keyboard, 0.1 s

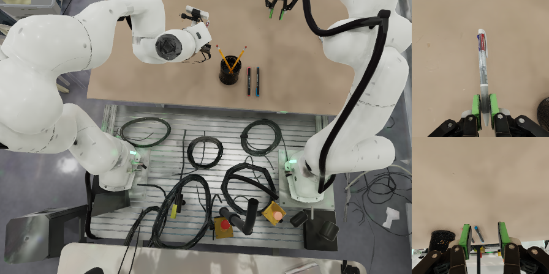R 291 877 733, -9 88 -47, 98 0 -18, 32. L -28 862 591, 21 79 57, 94 0 -34, 10. Camera 983, 0 97 24, 100 0 0

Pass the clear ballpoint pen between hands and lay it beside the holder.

R> d26 f5 s3 q2 L> d6 f12 s21 q3 x10
